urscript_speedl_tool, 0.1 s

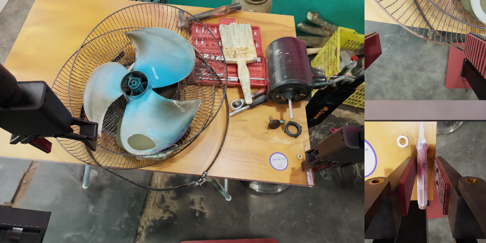R 353 628 157, 1 100 1, 100 -1 -8, 21. L -219 512 165, 2 100 0, 100 -2 5, 86. Camera 643, 3 91 41, 100 -3 0

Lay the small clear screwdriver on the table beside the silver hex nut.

speedl(in_tool([0.009, -0.022, -0.042, 0.06, 0.02, 0.05]), a=5) # right
rq_move(180) # right
speedl(in_tool([0.000, 0.000, 0.000, 0.00, 0.00, 0.00]), a=5) # left
rq_move(0) # left
